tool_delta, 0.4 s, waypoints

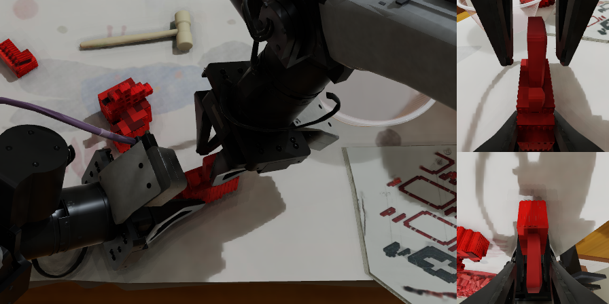R 13 623 285, -41 90 -16, 39 1 -92, 28. L -14 680 274, 85 38 37, 39 2 -92, 24. Camera 699, 4 90 43, 100 -4 0

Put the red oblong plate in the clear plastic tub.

R503498500500501499491 L504498501501501500476
